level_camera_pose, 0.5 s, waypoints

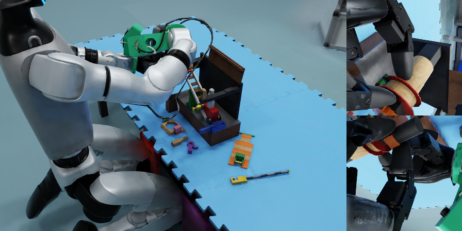R -38 477 840, -9 99 6, -47 -10 88, 12, tips 8 77 123, 4 99 117, -42 46 51. L -14 509 882, 58 -20 -79, -81 -4 -58, 18, tips -4 -76 127, -5 -101 122, -46 -48 60. Camera 655, 0 62 79, 100 0 0
R490619460491599506453490588012t500500500i500500500m500500500 L497627471558480421419496442018t500500500i500500500m500500500

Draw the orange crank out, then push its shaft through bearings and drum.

R491619461494600502452496588000t500499500 L497627471558480421419496442025t500499500
